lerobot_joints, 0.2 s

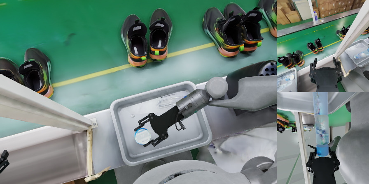R joints 113 60 -137 -129 -107 16 -36, 198 27 225, -26 93 -26, -96 -27 1, 49. L joints 69 47 -106 -123 -55 58 -63, 262 422 340, 76 -30 -58, -38 -92 -3, 70. Camera 180 50 942, 21 -6 -98, -29 -96 0
{"right_j1.pos": 113.2, "right_j2.pos": 60.1, "right_j3.pos": -136.7, "right_j4.pos": -129.1, "right_j5.pos": -107.2, "right_j6.pos": 15.8, "right_j7.pos": -36.5, "right_grip.pos": 69, "left_j1.pos": 68.8, "left_j2.pos": 47.0, "left_j3.pos": -106.1, "left_j4.pos": -122.7, "left_j5.pos": -55.1, "left_j6.pos": 58.2, "left_j7.pos": -63.4, "left_grip.pos": 100}

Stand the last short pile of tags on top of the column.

{"right_j1.pos": 112.8, "right_j2.pos": 60.5, "right_j3.pos": -136.7, "right_j4.pos": -128.9, "right_j5.pos": -107.8, "right_j6.pos": 16.1, "right_j7.pos": -37.3, "right_grip.pos": 45, "left_j1.pos": 68.8, "left_j2.pos": 47.0, "left_j3.pos": -106.1, "left_j4.pos": -122.7, "left_j5.pos": -55.1, "left_j6.pos": 58.2, "left_j7.pos": -63.4, "left_grip.pos": 100}
